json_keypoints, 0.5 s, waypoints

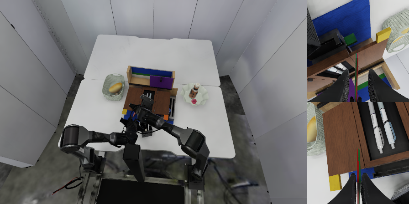R 305 63 219, 60 23 -77, -22 -88 -43, 3. L 239 97 188, 78 13 -62, 18 89 41, 21. Camera -158 -44 1065, 52 3 -85, 9 -100 3
{"right": {"points": [233.4, 35.6, 311.6, 307.3, 73.6, 224.2, 302.3, 52.9, 214.1]}, "left": {"points": [145.5, 81.6, 262.5, 242.4, 115.0, 196.7, 234.9, 78.5, 179.9]}}

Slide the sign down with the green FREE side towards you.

{"right": {"points": [266.2, -13.5, 309.0, 314.2, 35.7, 210.1, 300.0, 25.6, 200.3]}, "left": {"points": [151.5, 132.8, 262.0, 223.3, 170.5, 171.2, 233.9, 130.1, 172.4]}}
